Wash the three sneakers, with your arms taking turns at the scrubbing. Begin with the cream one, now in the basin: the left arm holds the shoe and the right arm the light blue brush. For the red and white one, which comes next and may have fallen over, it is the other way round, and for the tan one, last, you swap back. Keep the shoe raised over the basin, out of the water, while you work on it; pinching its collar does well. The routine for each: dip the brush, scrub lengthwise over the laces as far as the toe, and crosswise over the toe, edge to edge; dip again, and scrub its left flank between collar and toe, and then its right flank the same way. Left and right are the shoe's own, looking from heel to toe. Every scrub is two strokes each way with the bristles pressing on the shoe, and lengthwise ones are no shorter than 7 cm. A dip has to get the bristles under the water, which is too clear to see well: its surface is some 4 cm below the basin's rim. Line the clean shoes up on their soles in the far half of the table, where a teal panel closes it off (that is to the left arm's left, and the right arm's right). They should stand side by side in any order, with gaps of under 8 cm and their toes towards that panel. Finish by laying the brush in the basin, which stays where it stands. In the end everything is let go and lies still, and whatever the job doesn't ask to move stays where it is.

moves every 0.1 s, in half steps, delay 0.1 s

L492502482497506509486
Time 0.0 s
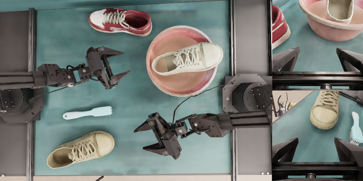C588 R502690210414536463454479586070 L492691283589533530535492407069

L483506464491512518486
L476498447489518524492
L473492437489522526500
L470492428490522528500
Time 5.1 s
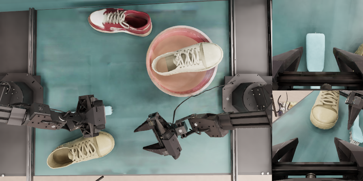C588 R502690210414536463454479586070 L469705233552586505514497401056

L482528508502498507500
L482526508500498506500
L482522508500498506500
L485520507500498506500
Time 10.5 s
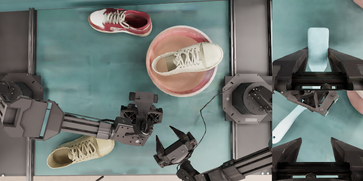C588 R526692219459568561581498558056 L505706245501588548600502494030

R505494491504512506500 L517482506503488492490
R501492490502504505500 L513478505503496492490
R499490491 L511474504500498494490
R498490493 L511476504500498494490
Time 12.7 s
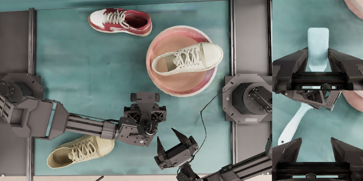C588 R527691217460566564585499553056 L508704246501587550600498501030

L498528499
L498534499
L496536501
L494538500500500506490
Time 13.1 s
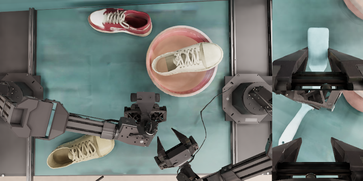C588 R527691217460566564585499553056 L508704246502587549600497501030

L493538502500500506490
L490536503501500509490
L489534500501500509490
L489534500501500509490
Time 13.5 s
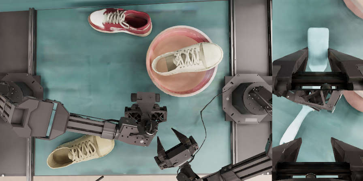C588 R527691217460566564585499553056 L509705246503587549600497501030

L491532501501500509490
L490530503500498506490
L491522501
L495514502
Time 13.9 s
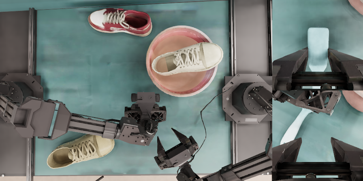C588 R527691217460566564585499553056 L508708246501587549600499501030

L496510501
L500504500
hold
hold
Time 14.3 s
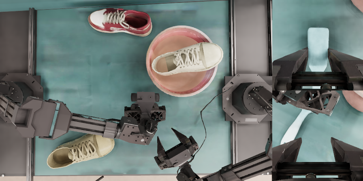C588 R527691217460566564585499553056 L507709246500587549600500501030

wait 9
L498500499499500502523
L500500500500500500523
L500500500500502500519
L503492499
L503494499
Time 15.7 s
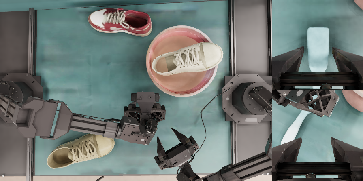C588 R527691217460565564585499553056 L507710246499587549600500502052

L500494500
L500494500
R499500504500502500500 L501482498
R497502508500504500500 L499468496
R493502513500508500500 L502442494
R490502516500510500500 L505416491
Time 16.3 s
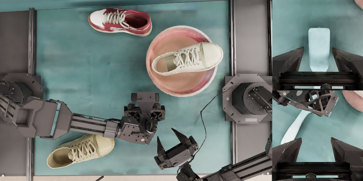C588 R527691217461566564585499553056 L506709246497587550600502501052

R486504521500512500500 L510408491498506495480
R483506524500514500500 L512412491498512495480
R484510528501514498500 L516424497498522495489
R484510528501516498500 L520430503498526493500
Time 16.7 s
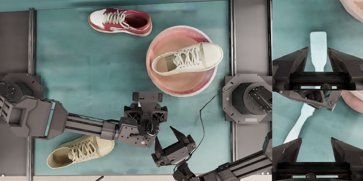C588 R525691219463566566587500549056 L507699246498587550600503498034

R482510527501516498500 L524438511498532493500
R481510529503516499500 L523446519498534493500
R480510531501516498500 L520454526498536495500
R480510531501516498500 L520460533498536495500
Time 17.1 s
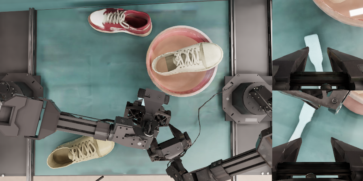C588 R522691223469566569591499542056 L511690246509587548598502478033

R480510531500516500500 L521466537498538495500
R480510531500516500500 L521470535498540493500
R482510534501516498500 L521472535498542493500
R479510535501516498500 L522474533498542493500
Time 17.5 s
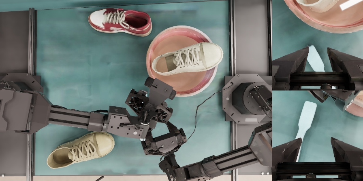C588 R519692228475566571594500533056 L515686253523588542587500451033

R479510535501516498500 L521478535498542493500
R479510535501516498500 L521478535499542491500
R480510533501516498500 L519482536500542489500
R482510534501514498500 L518484534500542489500
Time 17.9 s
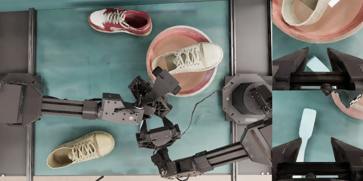C588 R516693233481566573597500526056 L518684258534587535573499431033

R481510536503514499500 L518484532500542489500
R481510536501516498500 L519484530500540489500
R480510533501516498500 L516486531500538487500
R481510536501514498500 L515486529501538485500
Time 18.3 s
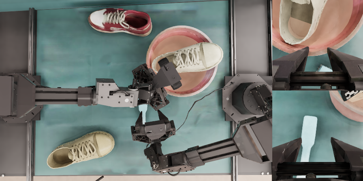C588 R512694238487566574599500517056 L522684264546586523548498412033

R487508525501510498500 L510486519500522489500
R488508521500508500500 L509486516500518489500
R489508519501508498500 L510488514501520490500
R489508519501508498500 L511488512502522488500
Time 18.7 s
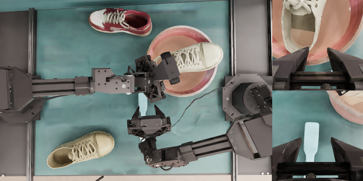C588 R510694242492566575599500511056 L523684268553583516532498405033

R493506519501508498500 L507486511500512489500
R493506519501508498500 L507486511500510489500
R491506518500506500500 L507484509501514490500
R491506518500508500500 L509486512503516491500
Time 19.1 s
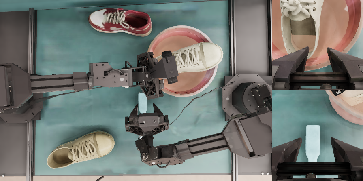C588 R509695244494566575600501507056 L524685270557581512521499402033

R491508518501508498500 L506486513501512490500
R495506513 L506486508499506491500
R499506510 L503484503498500493500
R500506506 L503484499498500493500
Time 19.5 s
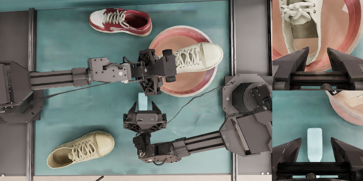C588 R508695246497566575600501504056 L525685272560580509514500401033

R498504506 L503482499498500493500
R498504506 L504482499
R500502506 L504486501
R499502504 L502492501
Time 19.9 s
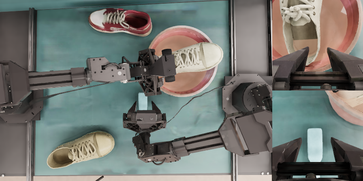C588 R507696246497565576600500503056 L525684272561578508514499401033

hold
hold
hold
hold
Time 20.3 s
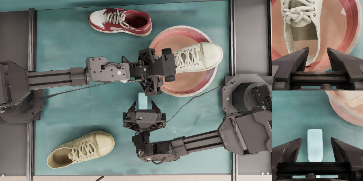C588 R507696246498565576600500503056 L525683272562578508514499401033

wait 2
R496518501497496501500 L515520505
R495534502497494501500 L529538508500498500500
R497530501 L527538508
R501528503 L528544506
R505528504 L530542504
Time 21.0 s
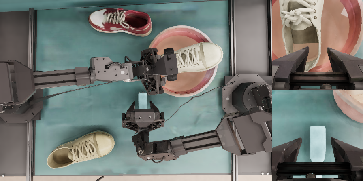C588 R506700246495567574600501506056 L528686273563578509514499401033

R505528504 L530546504
R507524505 L524538504
R505518504 L522534504
R505516504 L520530503
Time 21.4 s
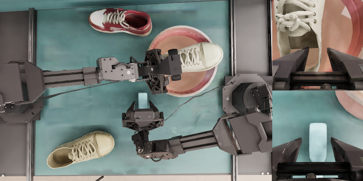C588 R506703246495567574600501506056 L531691273563578509514499401033

R507516505 L518530502
R507514505 L518528504
R507514505 L516526503
R505512504 L514526503
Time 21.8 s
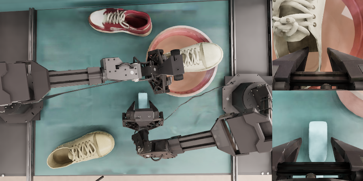C588 R506705246495567574600501506056 L534693274562578509514499401033

R505512504 L514524503
R506510506 L513520500
R507508505 L508516501
R505504504 L508514503
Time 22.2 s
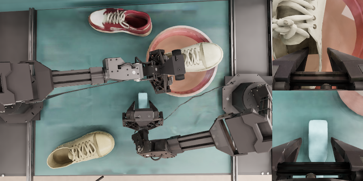C588 R506707246495567574600501507056 L535695274562578509514499401033

R507504505 L506516502
R507504505 L506514500
R507504505 L506516502
R503502503 L504510501
L502506501
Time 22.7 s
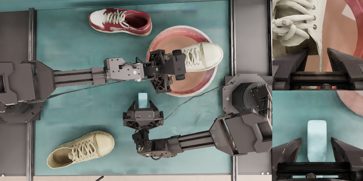C588 R506707246495566575600500506056 L535696274562578509515499401033

hold
hold
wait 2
R501500498500500500460 L501502498500500500466
R501500498500500500460 L500500500500500500466
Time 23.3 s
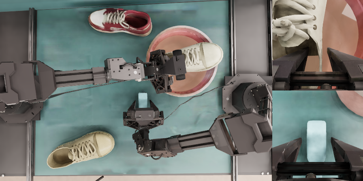C588 R507707247495566575600500506049 L535697275562578509515500401026

R501500498500500500460 L501500496500500500481
R501500498500500500469
R501500498500500500469
R502500501501500498469
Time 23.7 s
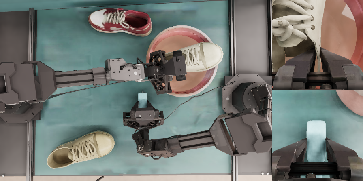C588 R507707247495566575600501506031 L536697274562578509515499401003

R500492500 L499494502
R500484500 L499488502
R500468500 L499472502
R497452497 L499460502
R504430495497494501490 L502440501
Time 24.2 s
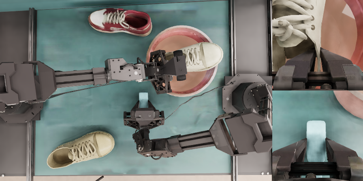C588 R508706247497565576600498506031 L535696274561579509515500401003

R509418493493488502490 L504420501
R524414494492480499490 L499396504505502491497
R535412491491474497490 L495376502511506487497
R549416494489470494490 L484360503518508485497
